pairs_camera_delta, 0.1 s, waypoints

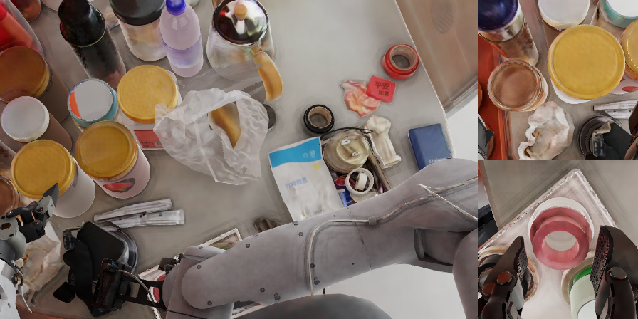R -111 209 954, -29 19 94, 20 -94 26, 58. L -321 48 829, -13 -61 78, 99 -15 4, 121. Camera 1019, 0 -27 -96

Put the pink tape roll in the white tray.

R: position x=+1 y=-1 z=+0 rotation rx=-0.2 ry=+0.1 rz=-0.2 grip=+13
